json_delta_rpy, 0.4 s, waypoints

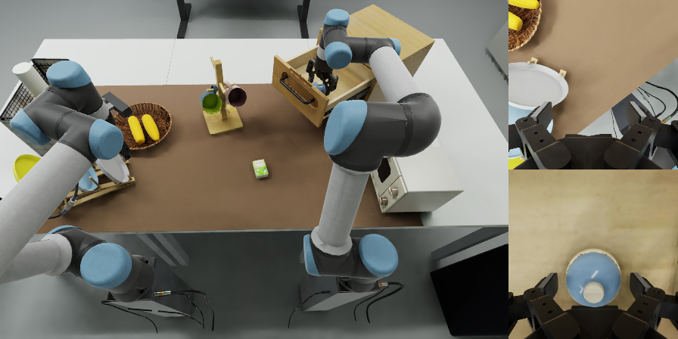R 667 -316 235, 0 0 -100, -83 -56 0, 83. L 328 384 309, 0 0 -100, -66 -75 0, 85. Camera -193 -9 1022, 52 -3 -85, -4 -100 1

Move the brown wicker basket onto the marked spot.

{"right": {"position": {"x": -0.5, "y": 1.1, "z": 10.5}, "rotation": {"roll": 0.0, "pitch": 0.3, "yaw": 0.0}}, "left": {"position": {"x": 0.0, "y": 0.0, "z": -0.1}}}
